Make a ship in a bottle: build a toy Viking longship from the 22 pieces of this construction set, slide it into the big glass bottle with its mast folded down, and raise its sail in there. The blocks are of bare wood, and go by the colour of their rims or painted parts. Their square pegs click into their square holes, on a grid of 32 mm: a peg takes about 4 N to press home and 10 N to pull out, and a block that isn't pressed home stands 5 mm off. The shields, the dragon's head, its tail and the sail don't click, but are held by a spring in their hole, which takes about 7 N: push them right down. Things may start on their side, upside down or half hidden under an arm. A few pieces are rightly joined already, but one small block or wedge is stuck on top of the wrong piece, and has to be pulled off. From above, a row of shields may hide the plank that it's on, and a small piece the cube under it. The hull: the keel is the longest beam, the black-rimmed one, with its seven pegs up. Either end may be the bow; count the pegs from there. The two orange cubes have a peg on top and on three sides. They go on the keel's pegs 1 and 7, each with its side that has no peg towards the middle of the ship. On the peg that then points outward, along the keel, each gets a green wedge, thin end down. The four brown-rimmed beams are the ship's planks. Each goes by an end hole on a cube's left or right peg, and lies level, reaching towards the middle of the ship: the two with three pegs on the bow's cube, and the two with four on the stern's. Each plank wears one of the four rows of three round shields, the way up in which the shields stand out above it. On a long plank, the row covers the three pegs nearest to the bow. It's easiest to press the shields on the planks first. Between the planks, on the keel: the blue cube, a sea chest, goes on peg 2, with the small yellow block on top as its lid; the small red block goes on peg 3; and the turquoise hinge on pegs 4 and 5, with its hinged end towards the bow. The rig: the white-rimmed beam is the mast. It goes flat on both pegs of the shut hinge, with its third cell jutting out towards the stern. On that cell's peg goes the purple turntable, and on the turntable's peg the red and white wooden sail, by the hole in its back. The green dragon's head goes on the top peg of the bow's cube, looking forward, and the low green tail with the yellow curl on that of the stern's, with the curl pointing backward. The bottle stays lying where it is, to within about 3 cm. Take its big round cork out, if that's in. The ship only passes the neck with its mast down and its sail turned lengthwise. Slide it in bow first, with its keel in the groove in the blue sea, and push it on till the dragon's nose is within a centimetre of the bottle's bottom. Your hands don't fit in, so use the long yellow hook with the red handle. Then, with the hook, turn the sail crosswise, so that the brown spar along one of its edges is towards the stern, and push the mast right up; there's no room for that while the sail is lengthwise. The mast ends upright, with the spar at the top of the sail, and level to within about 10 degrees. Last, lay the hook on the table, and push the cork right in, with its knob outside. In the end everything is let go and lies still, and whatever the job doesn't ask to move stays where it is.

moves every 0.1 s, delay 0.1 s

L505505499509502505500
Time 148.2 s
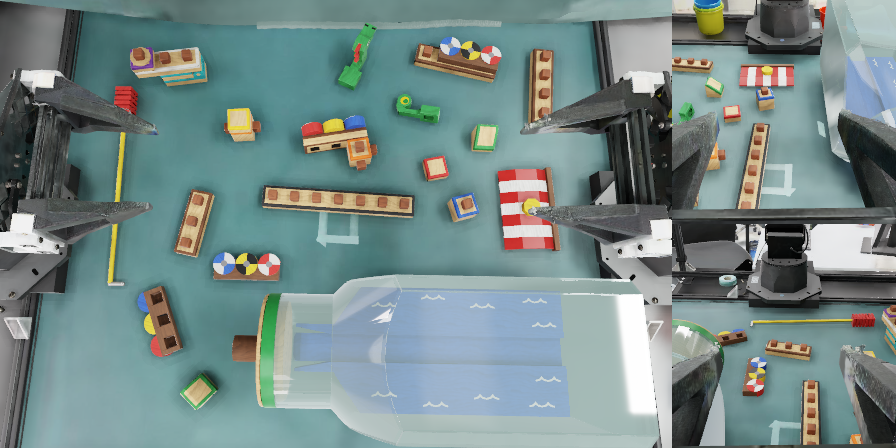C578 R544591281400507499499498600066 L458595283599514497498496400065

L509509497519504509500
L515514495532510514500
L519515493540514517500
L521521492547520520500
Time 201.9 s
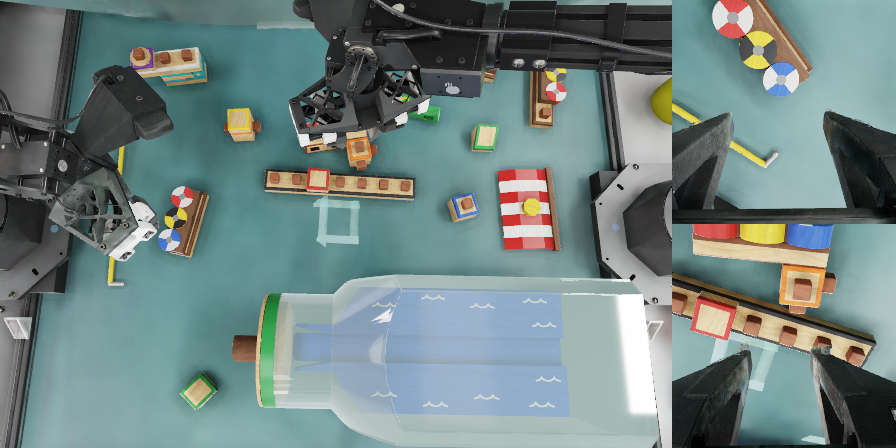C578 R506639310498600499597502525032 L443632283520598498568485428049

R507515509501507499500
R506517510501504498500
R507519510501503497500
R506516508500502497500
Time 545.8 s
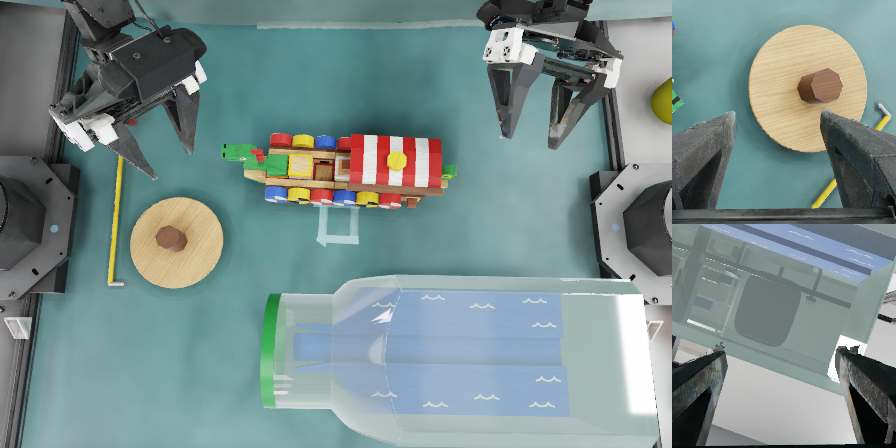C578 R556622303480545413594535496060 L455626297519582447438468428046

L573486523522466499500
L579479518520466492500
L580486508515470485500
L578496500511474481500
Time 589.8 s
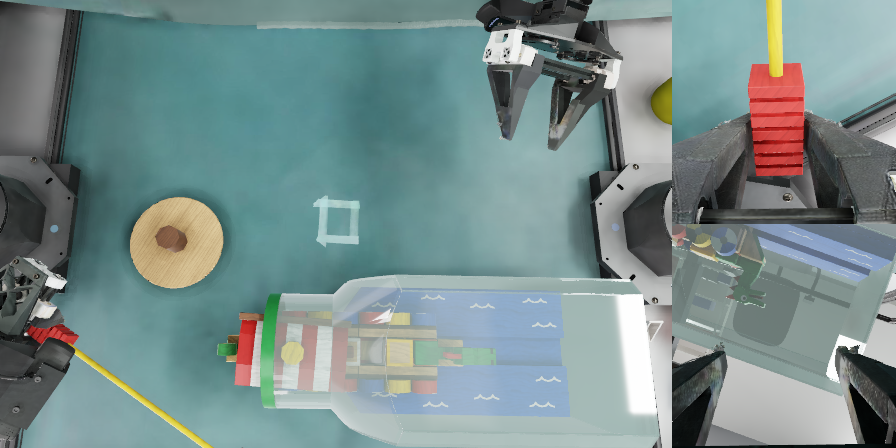C578 R556623303480545413594535497061 L411645246506600493452497412023

L473509488500487499490
L473510490501486499490
L473511491502485500490
L474511493502485499490
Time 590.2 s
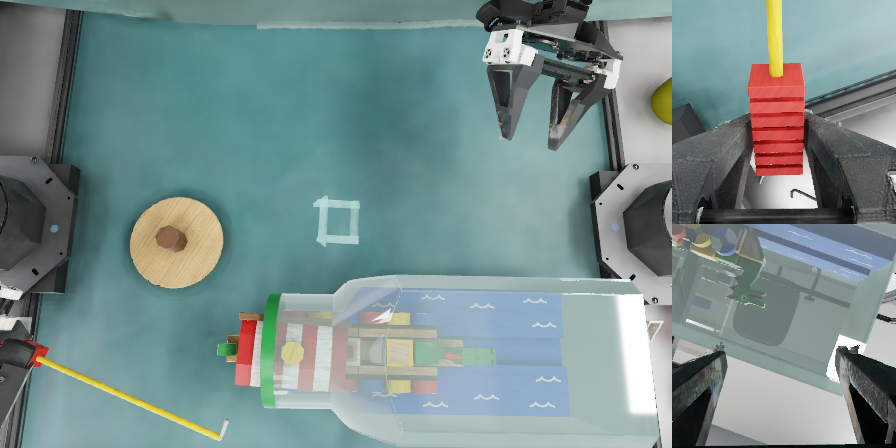C578 R556623303480545413594535497061 L403646242507599493469496405023

L477511495502486499490
L479511497502487498490
L489512501501485499490
L497513505501483499490
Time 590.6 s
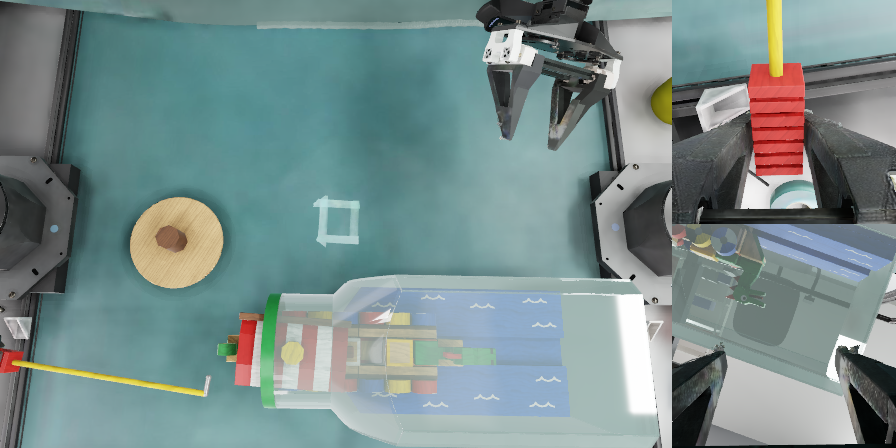C578 R556623303480545413594535497061 L395648239509599494489495401023

L503510506501488499490
L502507504502495499490
L502505504
L502505504
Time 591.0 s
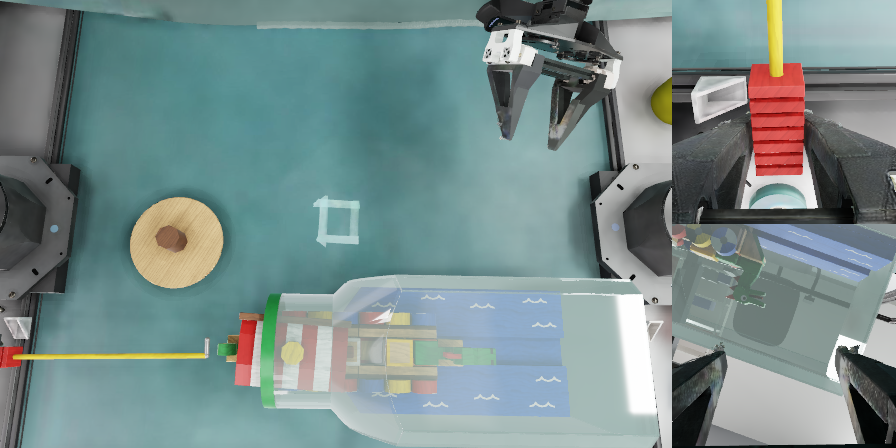C578 R556623303480545413594535497061 L394650239511599494502494400023

L502505504
L501505504
L501504503
L501502502
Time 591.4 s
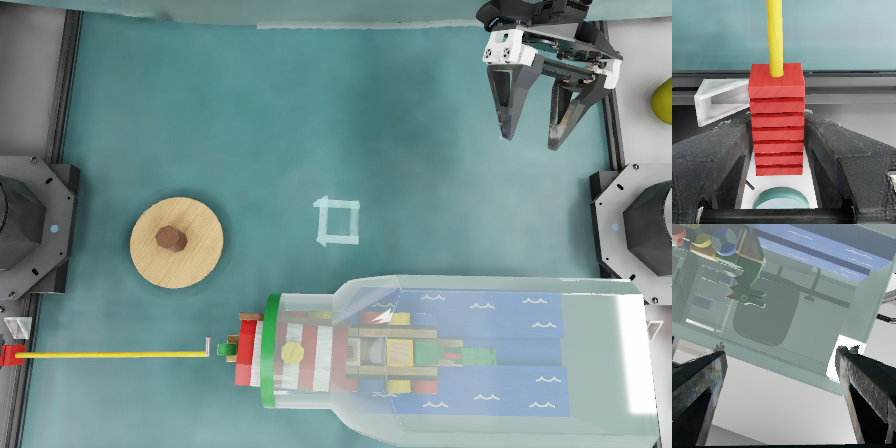C578 R556623303480545413594535497061 L394651240511599496502496400023

hold
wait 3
L511499497500501500490
L521497494499502500490
L530496493
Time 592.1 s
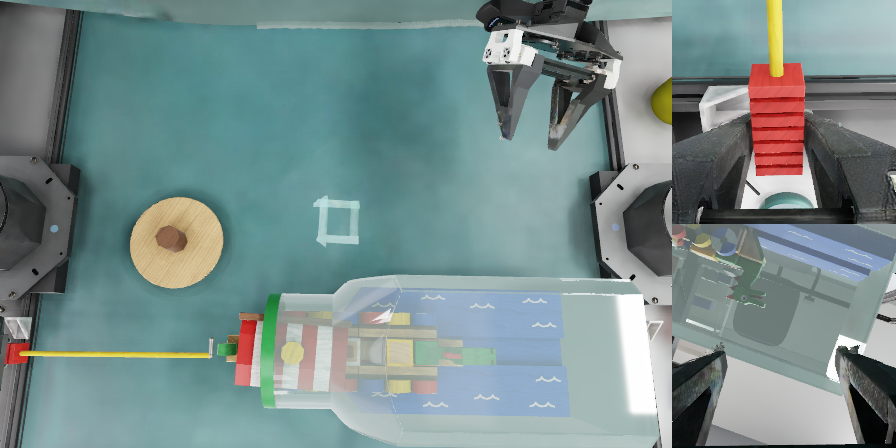C578 R556623303480545413594535497061 L396651241511599497500497400023

L533495493
L534495493
L534496493498498499490
L535495493498498499490
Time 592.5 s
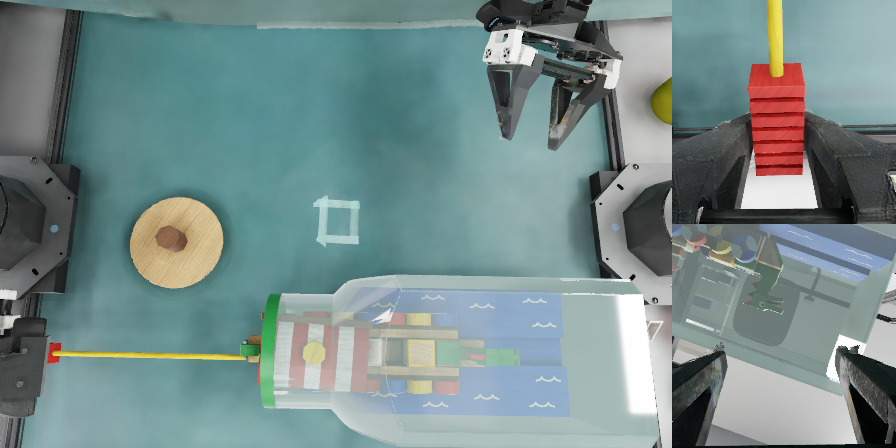C578 R556623303480545413594535497061 L406652241510599498500498400023

L537495494498498499490
L538495494497499498490
L539495494497499498490
L538494494498499498490
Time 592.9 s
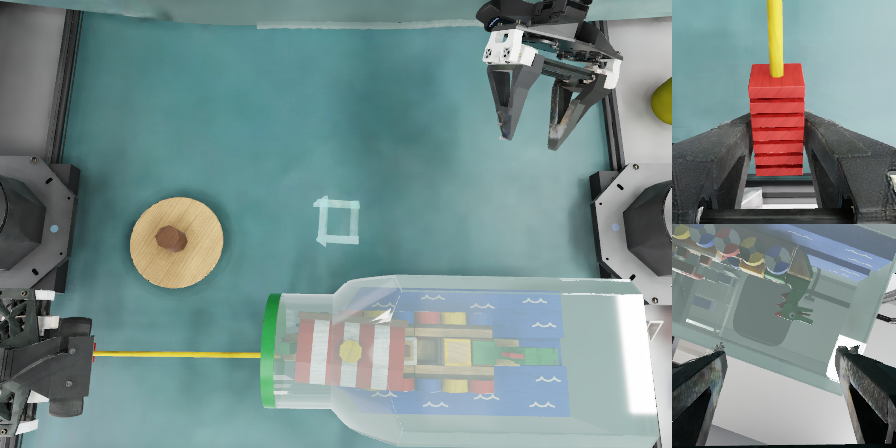C578 R556623303480545413594535497061 L419652241510599498501498400023

L539494494498499498490
L530494494497499498490
L521494494497499497490
L515493493497499497490
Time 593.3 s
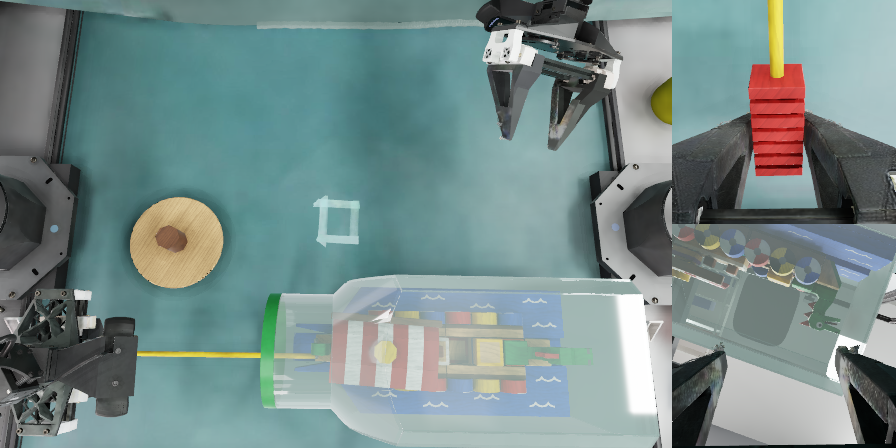C578 R556623303480545413594535497061 L427652240510600498501498400023

L514493493497500497490
L514493493497500497490
L514493493497500497490
L512493494497500498490
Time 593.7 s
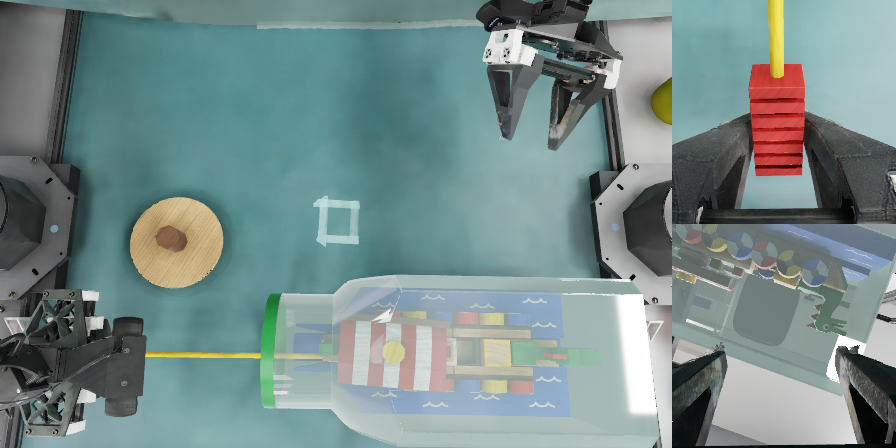C578 R556623303480545413594535497061 L429652240510599498501497400023

L510493494498500498490
L509493494498500497490
L508493494498500497490
L499493496498500498490
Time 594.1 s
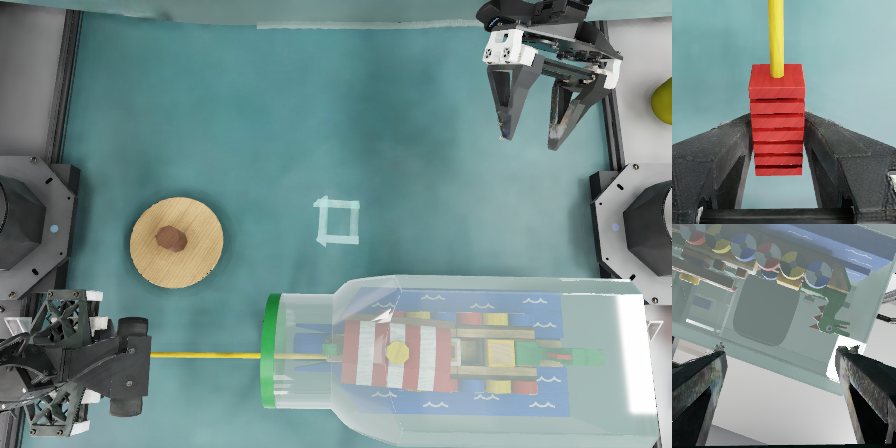C578 R556623303480545413594535497061 L430652240510599498501497400023

L492492498
L487493500
L484495502
L488495509
